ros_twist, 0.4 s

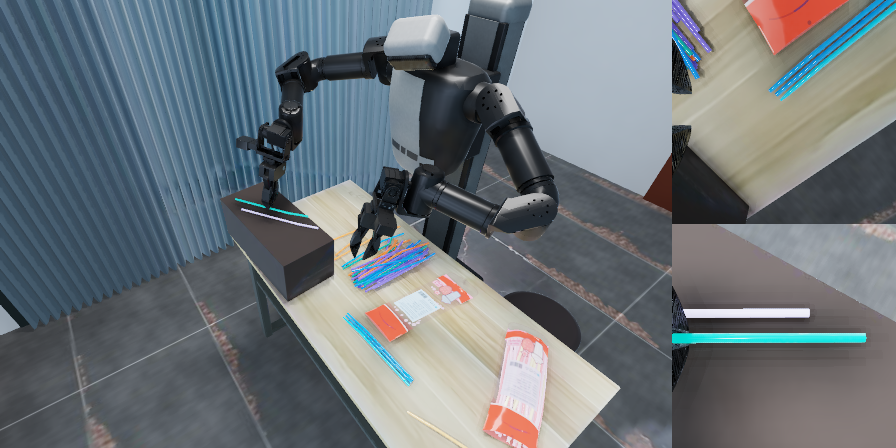R 494 -215 195, 21 -1 -98, -82 -55 -17, 6. L 389 156 206, 28 -9 -96, 76 -58 28, 21. Camera 892 769 997, -43 -63 -65, -83 56 0

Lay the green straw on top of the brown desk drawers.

right_twist: {linear: {x: -0.001, y: -0.001, z: -0.026}, angular: {x: 0.00, y: 0.00, z: 0.00}}
right_gripper: {position: 0.000}
left_twist: {linear: {x: 0.000, y: 0.000, z: 0.000}, angular: {x: 0.00, y: 0.00, z: 0.00}}
left_gripper: {position: 0.021}
